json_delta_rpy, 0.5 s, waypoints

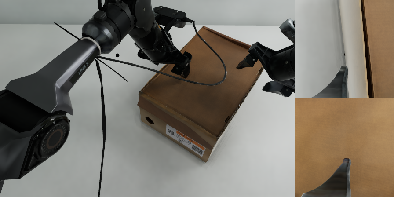R 435 -234 153, 48 25 -84, -42 -78 -47, 78. L 476 -37 140, 23 -43 -87, -66 -73 18, 83. Camera 34 32 581, 61 -2 -79, 0 -100 2

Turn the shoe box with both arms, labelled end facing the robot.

{"right": {"position": {"x": -1.9, "y": -0.9, "z": -4.5}, "rotation": {"roll": -0.4, "pitch": 0.4, "yaw": 0.4}, "grip": 0.79}}
